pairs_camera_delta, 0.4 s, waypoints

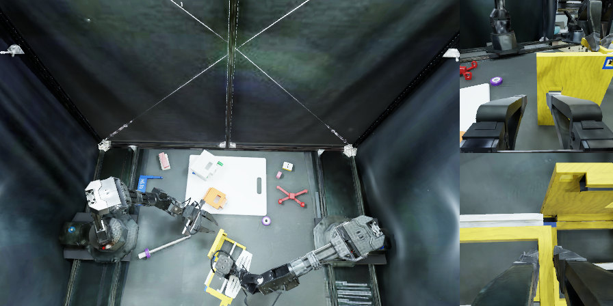R -26 411 1035, -59 5 80, 43 -82 37, 9. L -61 298 1136, 88 47 5, -42 83 -38, 25. Camera 1254, 3 -42 -91

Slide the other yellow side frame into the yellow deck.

R: position x=-9 y=-10 z=-19 rotation rx=-0.9 ry=-3.2 rz=+0.8 grip=-9 | L: position x=-14 y=+25 z=+20 rotation rx=-0.8 ry=-3.1 rz=+3.1 grip=+1
